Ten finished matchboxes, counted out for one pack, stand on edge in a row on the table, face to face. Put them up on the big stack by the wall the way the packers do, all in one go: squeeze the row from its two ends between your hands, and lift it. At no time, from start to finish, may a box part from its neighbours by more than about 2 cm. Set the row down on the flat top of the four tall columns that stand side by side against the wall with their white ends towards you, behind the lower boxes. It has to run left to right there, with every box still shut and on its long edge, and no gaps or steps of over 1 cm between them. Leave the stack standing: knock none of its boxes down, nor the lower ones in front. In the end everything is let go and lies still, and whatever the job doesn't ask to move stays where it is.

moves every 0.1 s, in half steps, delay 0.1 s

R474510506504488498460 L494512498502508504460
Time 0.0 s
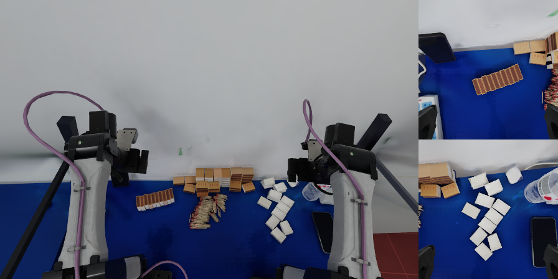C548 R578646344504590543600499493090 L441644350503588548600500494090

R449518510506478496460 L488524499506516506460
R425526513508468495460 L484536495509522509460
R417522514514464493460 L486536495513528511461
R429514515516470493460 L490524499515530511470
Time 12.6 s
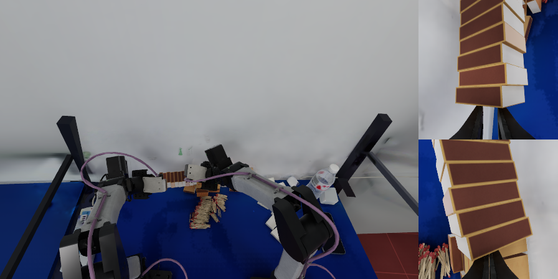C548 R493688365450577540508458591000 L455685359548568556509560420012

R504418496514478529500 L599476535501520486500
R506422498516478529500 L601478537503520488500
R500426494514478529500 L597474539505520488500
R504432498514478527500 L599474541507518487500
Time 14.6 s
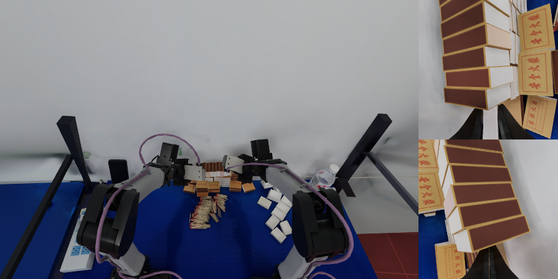C548 R527688376453574547518456588000 L488692373552572546500554416012

R447464488508474522500 L553458518515518483500
R447464486508474522500 L553458516515518485500
R447466486508474522500 L553458516515518485500
R447466486508474522500 L553460516515518485500
R447466486508474522500 L553460516515518485500
R447466486508474522500 L553460516515518483500
R451476485505476520500 L551464518515518485500
R455488485503476520500 L550470521515516485500
R455496485503476520500 L549482515513516485500
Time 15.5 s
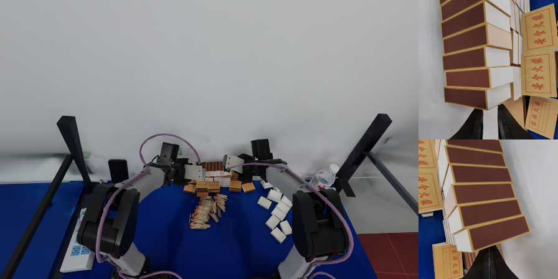C548 R527688377452574548518455587000 L488692374552572547501554416012

R453500487503476520500 L547492509511516487500
R453496489505476520500 L546496505509516487500
R451492489507476520500 L546500503509516487500
R451488489507476520500 L544498505509516487500
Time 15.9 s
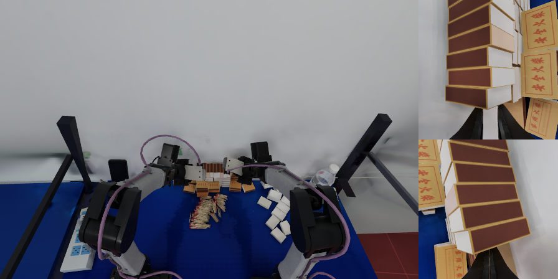C548 R527693376452575546518456588000 L488694374552572547501554416012

R451486491509476519500 L545494507511516487500
R451480489509476519500 L544492505509516487500
R451476487507476520500 L544490503509516487500
R467480492505482514500 L528498504505510492500
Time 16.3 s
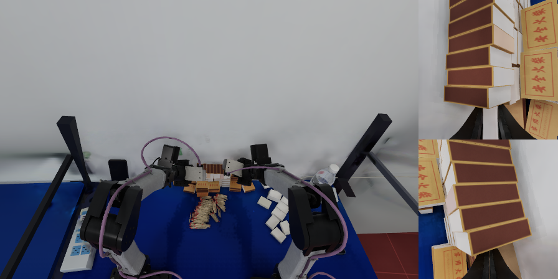C548 R527695377452574547517455588000 L489695374552571547501555417012

R486486495503490510500 L510506503502506496500
R504488496502494506500 L494504500500504498500
R520490497500496504500 L480500495498504498500
R526476496502496502500 L474488494
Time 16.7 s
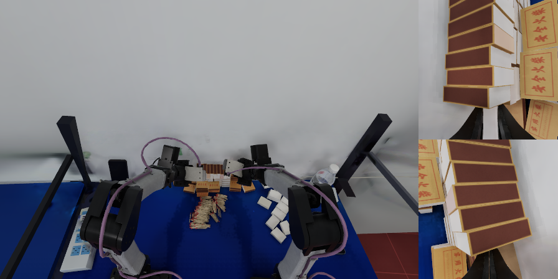C548 R528696377452574547517455588000 L488695374552571547501555416012

R530464496 L469474492500504498500
R526442476502496500540 L478448475504504500540
R521418458504496502540 L485426459506506500540
R517394433508496501540 L489414433506506500540
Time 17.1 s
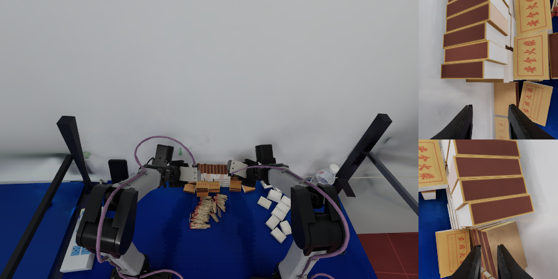C548 R532695375453576546519458589026 L483693372551572546502553415040

R518390413508496503540 L488420413502506500538
R517414401502494502540 L487440405496504500529
R515436401496494502525 L488454409494504500511
R509464429494494500508 L494480438492504501500
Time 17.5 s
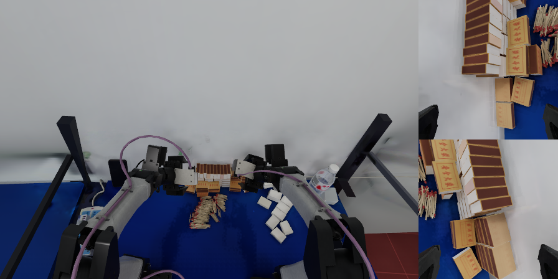C548 R535679365453573551519452586084 L481678360552570550502557418088

R503484454494494502500 L497498464492504501500
R500494474494494502500 L501510486492504501500
R501494482498494502500 L502508494
R501490486500494502500 L502504498
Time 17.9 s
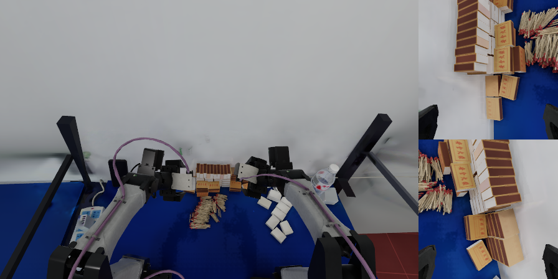C548 R536677359453574548519455587088 L480676354552571547501555416088

R499488488500494502500 L504502502
R499488490 L504500502
R498486494 L502498504
R498486498 L502496504
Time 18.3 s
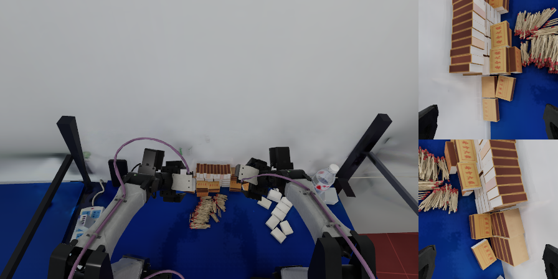C548 R536678358452575546517457588088 L481677354552572545500553415088

R498488502 L500496504
R500492504 L500496504
R500494504 L500496504
R500494504 L500496504
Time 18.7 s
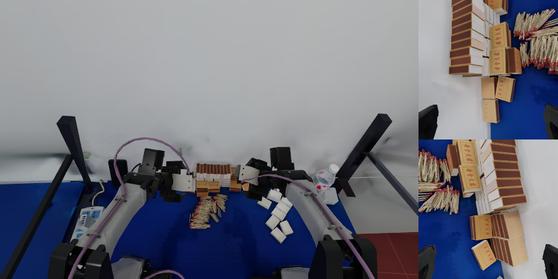C548 R536677357451574546517456588088 L481677354553572545500553415088

R500494504 L500496504
R500496504 L500496504
L500496504
L500496502
L500496502
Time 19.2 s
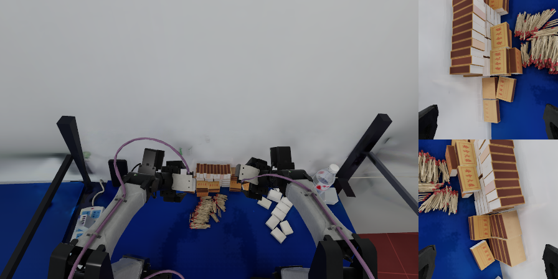C548 R536676357451574547517456588088 L481677354553572545500554416088

hold
hold
hold
hold
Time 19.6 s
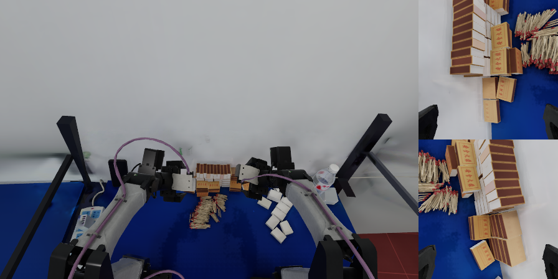C548 R536676357451574547517456588088 L481677354553572545500554416088

hold
hold
hold
hold
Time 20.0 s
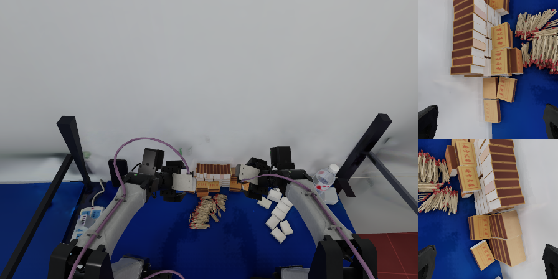C548 R536676357451574547517456588088 L481677354553572546500554416088

hold
hold
hold
hold
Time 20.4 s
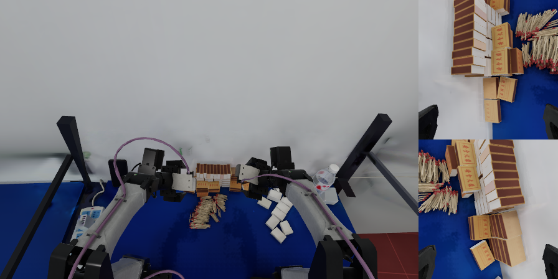C548 R536676357451574547517456588088 L481676354553571546500554416088

done
